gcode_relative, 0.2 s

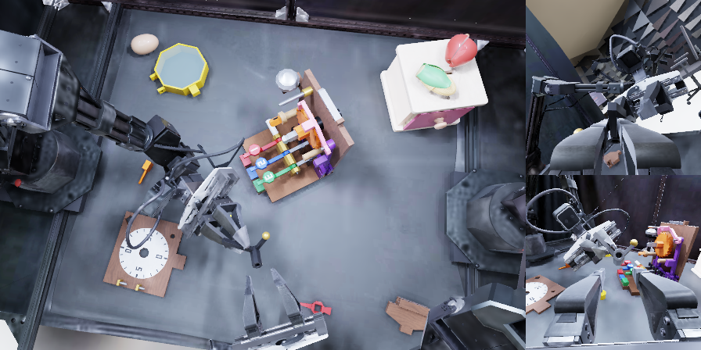R -167 -13 146, 90 42 14, 40 -91 12, 35. L -119 28 160, -70 -67 26, -66 45 -60, 5. Camera -128 -18 718, 23 4 -97, 13 -99 -1

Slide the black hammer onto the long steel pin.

T1 G91 G1 X6.9 Y2.2 Z0.8 A0.1 B-0.1 C-0.2 S33.7
T2 G91 G1 X0.0 Y0.0 Z0.0 A0.0 B0.0 C0.0 S0.0
